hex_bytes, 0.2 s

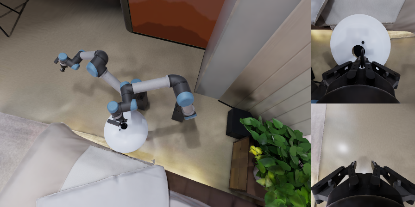R -1010 1423 1076, -44 88 16, 35 0 94, 50. L -280 1227 399, 1 100 -3, -94 2 33, 10. Camera 1629, 0 91 42, 100 0 0

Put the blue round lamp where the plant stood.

80080080080080080069D7D95537FD8008037E3FFF
